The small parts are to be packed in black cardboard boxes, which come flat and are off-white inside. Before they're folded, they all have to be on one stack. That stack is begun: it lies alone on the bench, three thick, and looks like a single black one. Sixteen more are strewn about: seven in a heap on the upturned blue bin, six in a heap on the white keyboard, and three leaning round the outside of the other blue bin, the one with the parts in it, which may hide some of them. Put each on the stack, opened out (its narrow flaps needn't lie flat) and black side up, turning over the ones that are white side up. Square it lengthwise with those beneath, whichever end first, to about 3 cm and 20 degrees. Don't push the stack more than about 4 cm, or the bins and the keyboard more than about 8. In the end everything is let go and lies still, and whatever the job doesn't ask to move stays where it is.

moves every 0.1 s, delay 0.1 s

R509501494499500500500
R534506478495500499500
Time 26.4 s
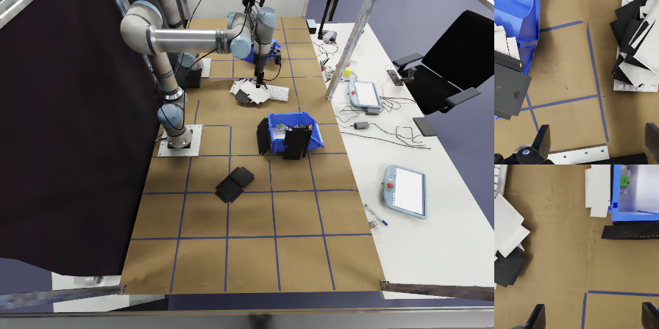C560 R509677471491600502509502400087 L496668596491600503484502401087

R569513454490499497500
R605522426484499496500
R592520434486499496500
R609529415482500496500
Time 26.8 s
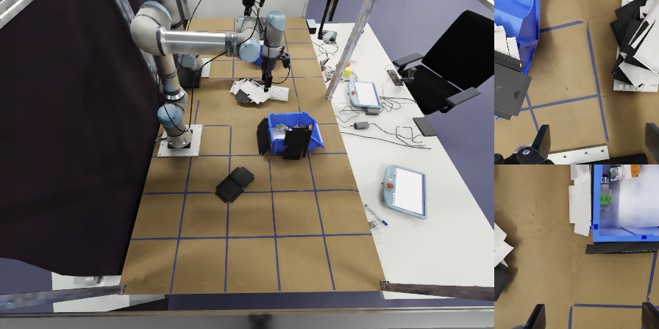C560 R522680463493600495510495401087 L496668596491600503484502401087

R581523435486500497500
R594531419483500498500
R598538408482500498500
R579532425485500499500
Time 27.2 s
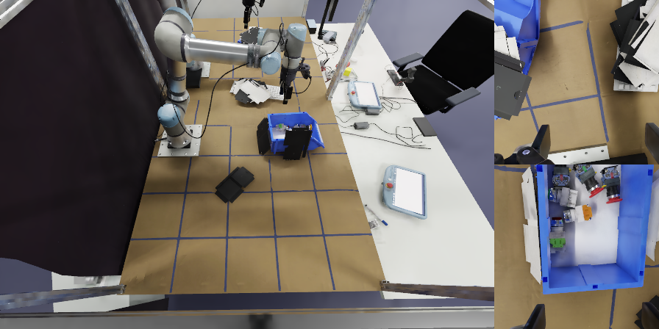C560 R545686445495598481510482402087 L496668596491600503484502401087

R574534424486500499500
R557528439489501499500
R540520456492501499500
R525513471495500500500
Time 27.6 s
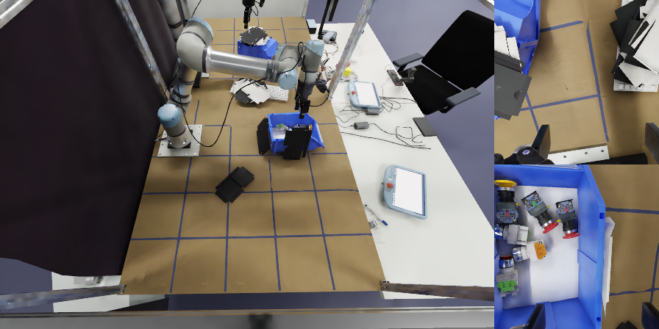C560 R564694427496595470509470405087 L496668596491600503484502401087

R514507484497500500500
R507503492
R503501496
R502500498
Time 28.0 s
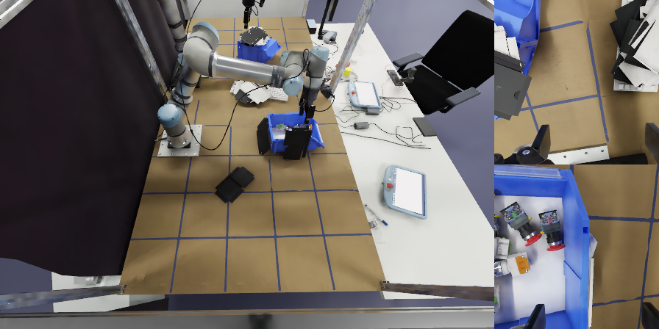C560 R568697422496594467509467406087 L496668596491600503484502401087

hold
hold
hold
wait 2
R500506498500501500462
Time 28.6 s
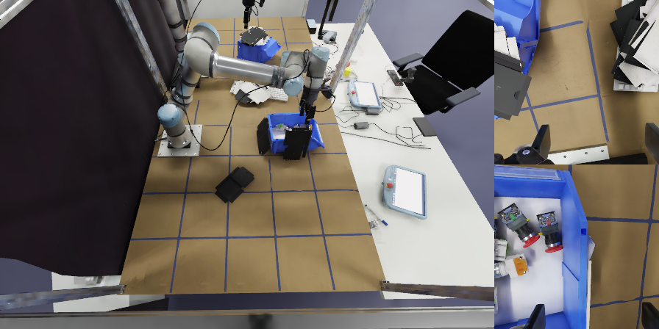C560 R569697422496594466509467406087 L496668596491600503484502401087

R500511496500501500462
R500517494500502500462
R499522492
R499520493501502500470
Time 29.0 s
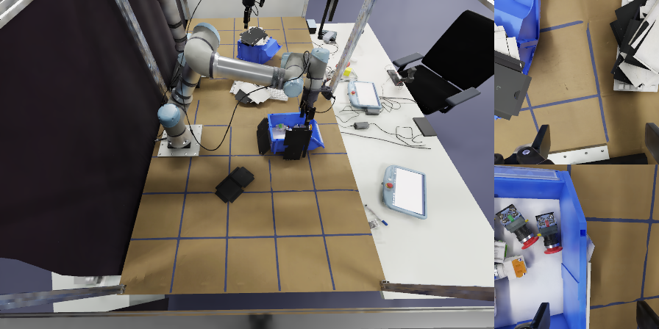C560 R569699421496594466508467406073 L496668596491600503484502401087

R499521493501502500485
R499521493
R498523493
R498524493
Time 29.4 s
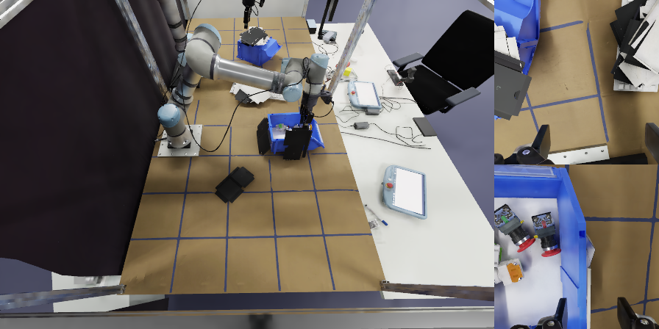C560 R569703419496594467507467406050 L496668596491600503484502401087

R498522494
R498518495
R499514496
R499510497500500501460
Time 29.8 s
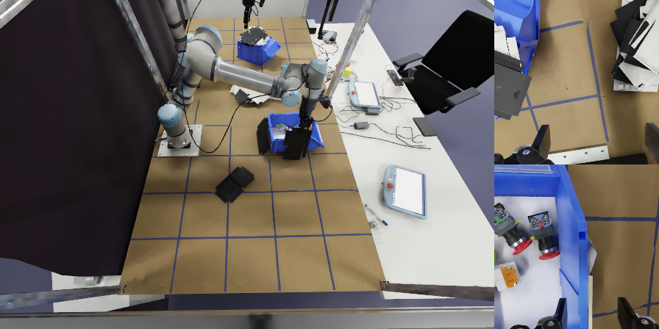C560 R569708417496594467506467406050 L496668596491600503484502401087

R499508498500500501460
R499506498500500501460
R499504498
R499503497500500500460
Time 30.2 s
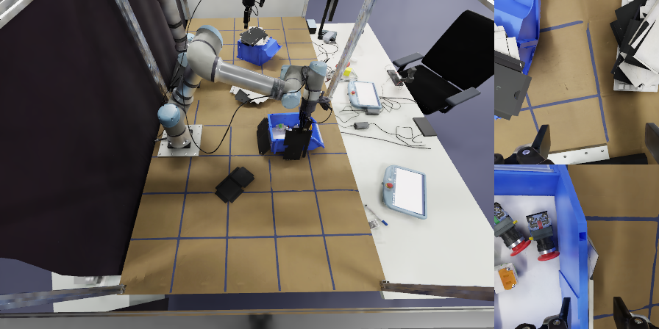C560 R569710417496594467507467406035 L496668596491600503484502401087

R499501497500500500472
R499501496500500500486
R499500496500500500489
R499498492500500500493
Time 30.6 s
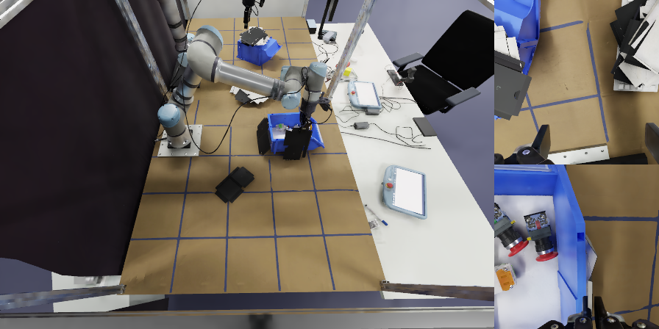C560 R569710416496594467506467406004 L496668596491600503484502401087

R499495489
R499494487
R499489487
R499484489
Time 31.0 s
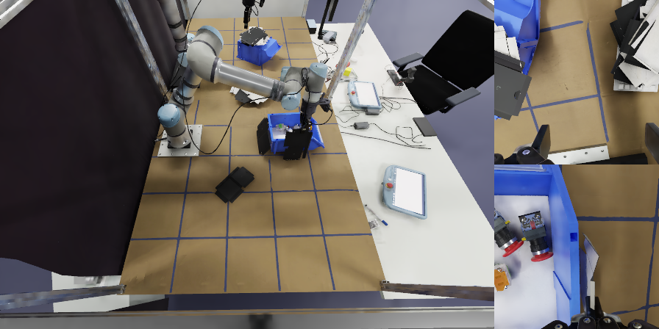C560 R569710414496594467506467406001 L496668596491600503484502401087

R500479491
R500481493
R500480494
R500479494
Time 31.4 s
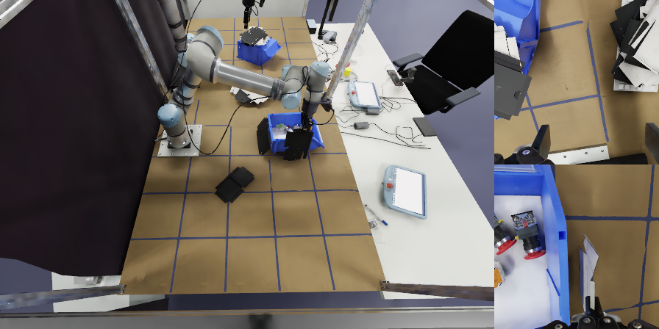C560 R569706411495594467507467406001 L496668596491600503484502401087

R500477493
R500480494
R500485496
R500490498
